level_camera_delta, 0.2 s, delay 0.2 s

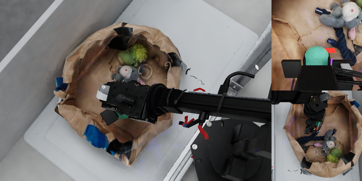R -27 718 180, -9 99 7, 83 3 56, 34. Camera 779, 0 96 29, 100 0 0

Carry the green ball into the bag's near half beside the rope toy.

R511522491493511493494
